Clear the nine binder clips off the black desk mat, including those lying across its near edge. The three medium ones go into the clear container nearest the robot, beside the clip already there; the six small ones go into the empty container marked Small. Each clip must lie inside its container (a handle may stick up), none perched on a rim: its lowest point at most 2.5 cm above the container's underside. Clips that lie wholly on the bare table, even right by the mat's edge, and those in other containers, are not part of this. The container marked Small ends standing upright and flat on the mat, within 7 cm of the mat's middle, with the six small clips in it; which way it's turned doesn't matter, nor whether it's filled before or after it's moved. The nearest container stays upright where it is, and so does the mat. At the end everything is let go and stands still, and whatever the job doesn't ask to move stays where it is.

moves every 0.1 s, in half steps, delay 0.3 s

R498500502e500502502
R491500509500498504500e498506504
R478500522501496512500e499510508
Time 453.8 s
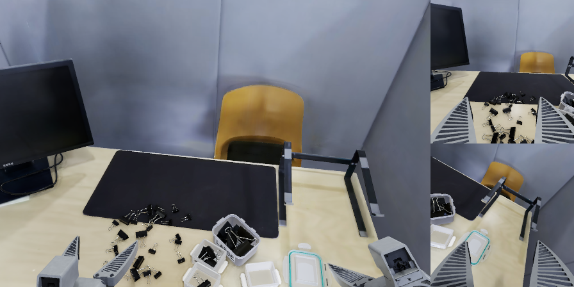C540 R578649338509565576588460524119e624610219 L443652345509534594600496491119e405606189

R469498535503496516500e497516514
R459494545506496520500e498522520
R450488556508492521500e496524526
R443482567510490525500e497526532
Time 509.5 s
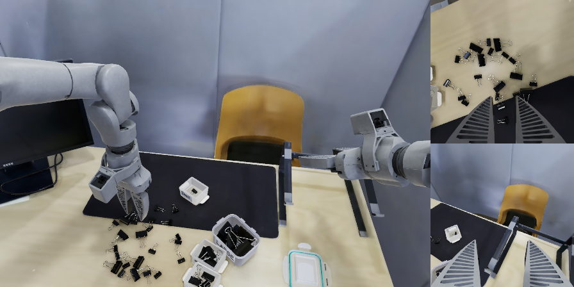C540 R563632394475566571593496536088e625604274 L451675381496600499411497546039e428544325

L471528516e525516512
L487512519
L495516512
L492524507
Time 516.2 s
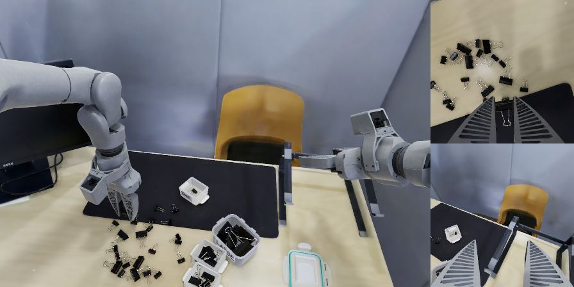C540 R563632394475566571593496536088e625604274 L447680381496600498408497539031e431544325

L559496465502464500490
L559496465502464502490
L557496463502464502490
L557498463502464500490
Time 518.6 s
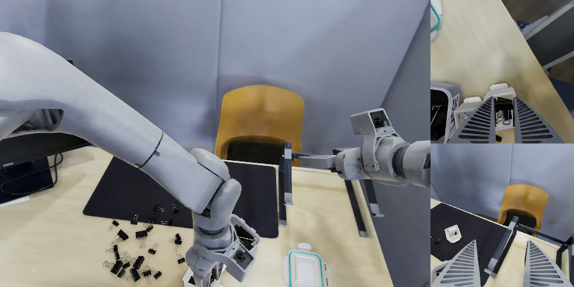C540 R563632394475566571593496536088e625604274 L504685341501600497438498421035e449537324

L500502496
hold
L500484498
L500468498
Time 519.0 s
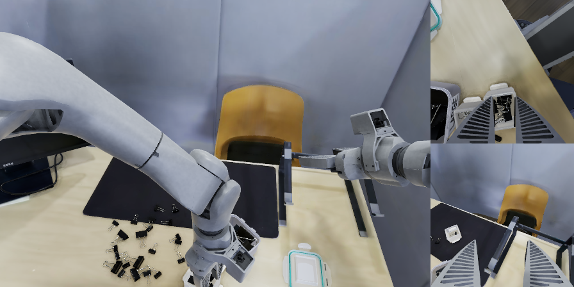C540 R563632394475566571593496536088e625604274 L504685341501600497439498421036e448537324

L487450515
L472440528
L482460525
L497484512
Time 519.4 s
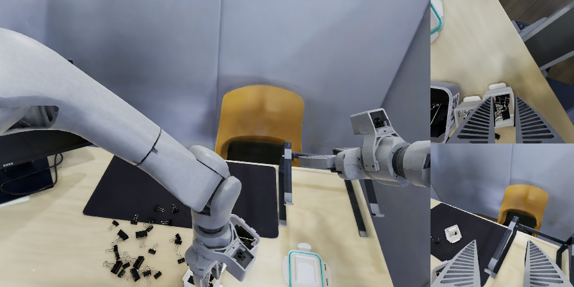C540 R563632394475566571593496536088e625604274 L503681340500600496439497421036e447535323

L500498504
hold
hold
hold
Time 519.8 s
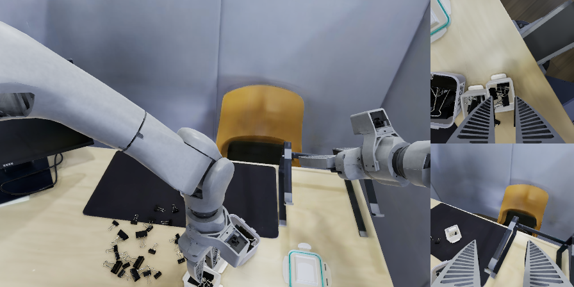C540 R563632394475566571593496536088e625604274 L500675343501600496439497420036e443531320

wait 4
L477500520500514500492
L455500540500526500492
L472496528498516500500
L474494528500516498500
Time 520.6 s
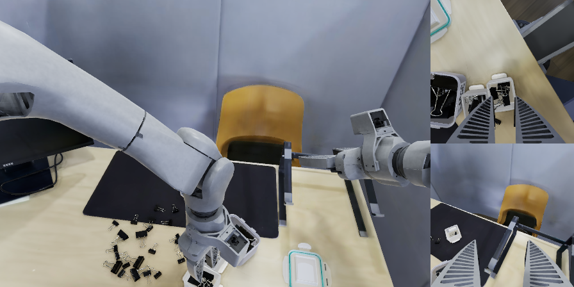C540 R563632394475566571593496536088e625604274 L499676344500600496437497422034e443531320

L457498541500524500500
L463496535500520500500
L463496537500522498500e464512501
L453498544500526498500e458516501
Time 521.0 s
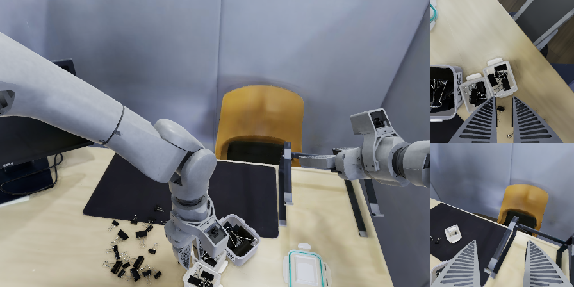C540 R563632394475566571593496536088e625604274 L491676351499600496426497433028e438531319

L460502533498520498500
L460502531498520500500
L451502540498526500500
L460502533498522500500
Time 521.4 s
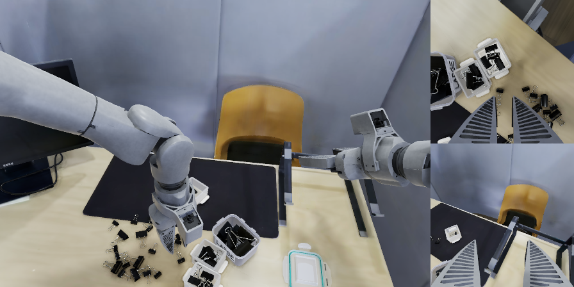C540 R563632394475566571593496536088e625604274 L483675359499600497415497447028e431532319

L460502533498520500500
L451504540500526500500
L456504532500520500500e478524506
L460504531498520498500e481528510
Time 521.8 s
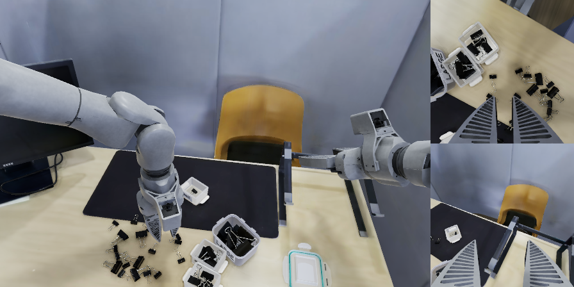C540 R563632394475566571593496536088e625604274 L475675365498600497409497460028e428535320

L453504540498526498500
L460506531498522498500
L462506531498522500500
L455508540498526500500
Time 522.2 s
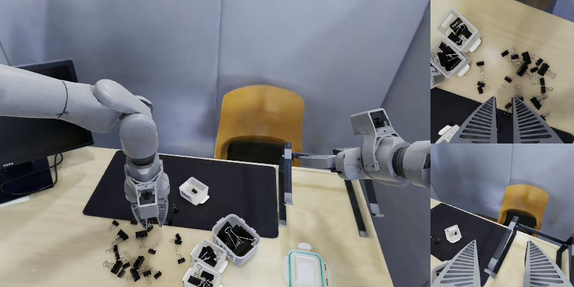C540 R563632394475566571593496536088e625604274 L465675374497600498403497478028e425539321

L462508531498522500500
L468524523498518498500
L472534524498516498500
L473538518498514500500
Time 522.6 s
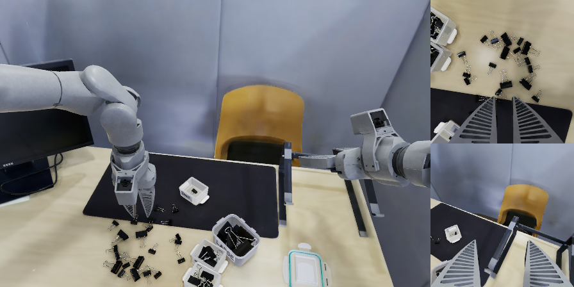C540 R563632394475566571593496536088e625604274 L455675382496600498400496495028e426544324

L481532514498512500500
L491528507498508498500
L498528500
L502526498
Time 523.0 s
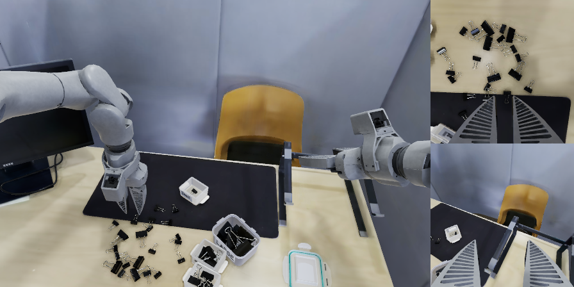C540 R563632394475566571593496536088e625604274 L449680387496600499400496507028e427551327

L504520500
L504516502
L504514504
L502514504500502500500
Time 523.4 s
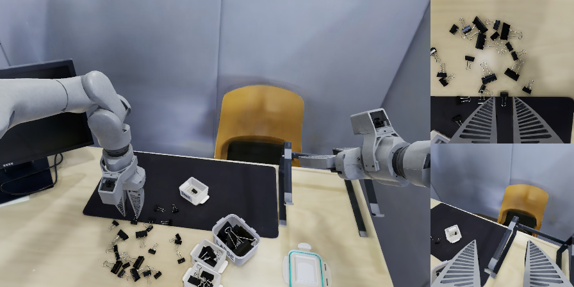C540 R563632394475566571593496536088e625604274 L447685388497600498401497509028e429554328

L502514504
L504514500
L504510500
L506506500
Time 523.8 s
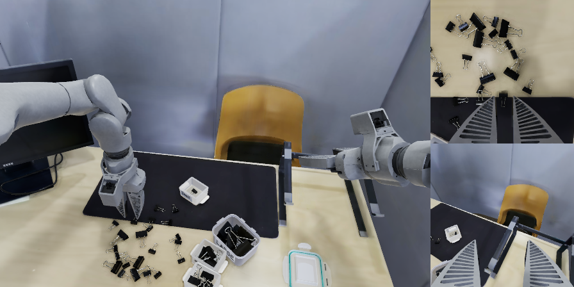C540 R563632394475566571593496536088e625604274 L447687388496600498401496510028e429556329

L506502500
L506502500
L506502498
L504502498
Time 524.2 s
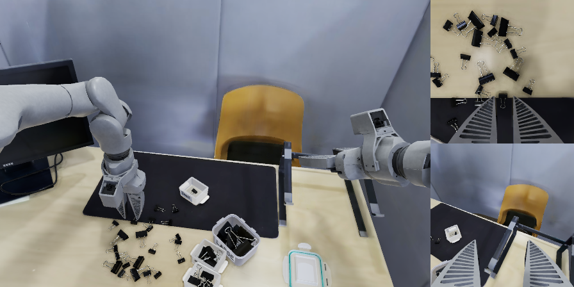C540 R563632394475566571593496536088e625604274 L447688388496600498401496510028e430557329

L504502500
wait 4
L500514498500502498500
L500526498502506498500
L494532498
L498530498
L498522500
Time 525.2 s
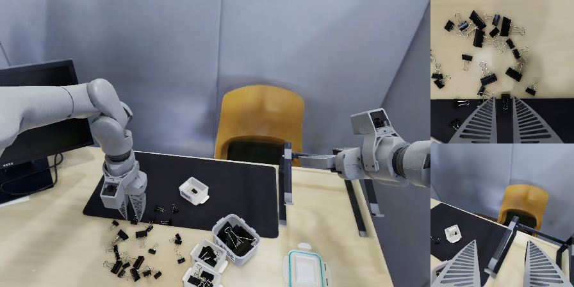C540 R563632394475566571593496536088e625604274 L448690388497600498401497512028e430558329

L498514502
L498508502500500502482
L496504502500500502482
L496500502500500500493
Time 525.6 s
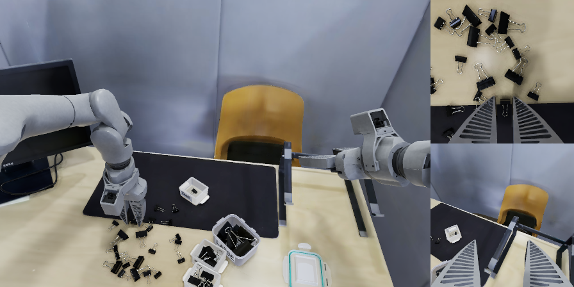C540 R563632394475566571593496536088e625604274 L447695387498600498401498513028e429560330

L496500502500500500494
L496500502500500500494
hold
L496484500
